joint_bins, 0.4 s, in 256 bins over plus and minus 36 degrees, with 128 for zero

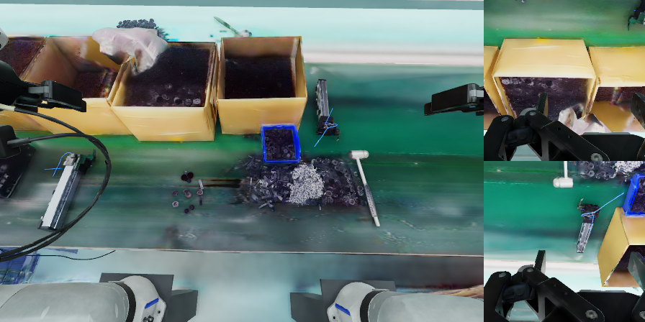R joints -4 -62 -6 -160 -3 126 -7, 350 -357 390, 47 0 -88, -1 100 0, 88. L joints 3 -63 8 -161 4 126 7, 347 362 380, 46 0 -89, -2 100 -1, 88. Camera 67 13 713, 46 1 -89, 3 -100 0

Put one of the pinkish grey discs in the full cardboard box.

141 154 135 140 129 133 145 255 128 128 128 128 128 128 128 255
